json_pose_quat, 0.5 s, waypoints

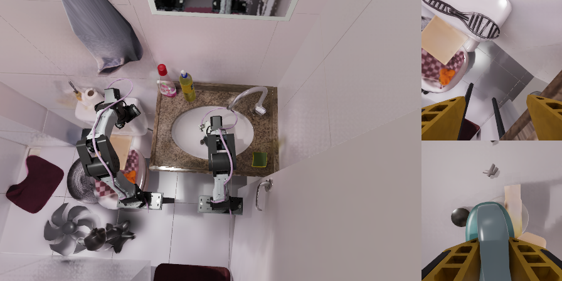R 339 -128 69, 19 17 -97, 65 -76 -1, 27. L 392 285 199, 24 4 -97, 64 -75 13, 72. Camera 15 -142 1248, 26 1 -97, 6 -100 0
{"right": {"position": [0.339, -0.128, 0.069], "rotation": [0.047, -0.931, -0.341, -0.120], "gripper": 0.027}, "left": {"position": [0.392, 0.285, 0.199], "rotation": [0.025, 0.929, 0.350, 0.121], "gripper": 0.072}}

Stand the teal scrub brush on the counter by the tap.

{"right": {"position": [0.338, -0.129, 0.102], "rotation": [0.046, -0.932, -0.339, -0.119], "gripper": 0.000}, "left": {"position": [0.349, 0.177, 0.238], "rotation": [0.067, 0.989, -0.018, 0.133], "gripper": 0.074}}
